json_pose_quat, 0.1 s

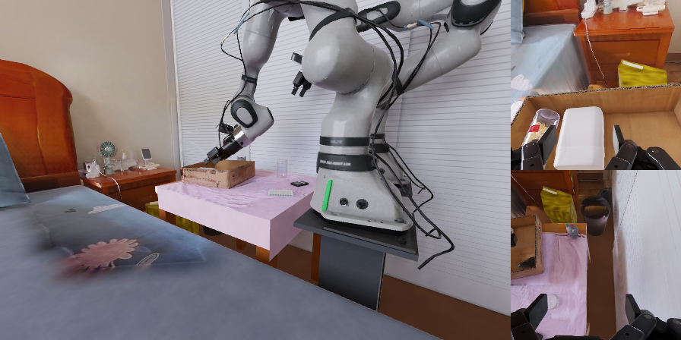R 350 -276 395, 48 -2 -88, -2 -100 1, 89. L 601 93 80, 76 27 -59, 22 -96 -16, 68. Camera -120 759 234, 56 -80 -19, -82 -57 0
{"right": {"position": [0.350, -0.276, 0.395], "rotation": [0.008, 0.969, -0.008, 0.246], "gripper": 0.089}, "left": {"position": [0.601, 0.093, 0.080], "rotation": [0.120, -0.890, -0.064, -0.434], "gripper": 0.068}}

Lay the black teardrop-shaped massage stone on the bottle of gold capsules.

{"left": {"position": [0.595, 0.084, 0.106], "rotation": [0.055, -0.910, -0.181, -0.369]}}
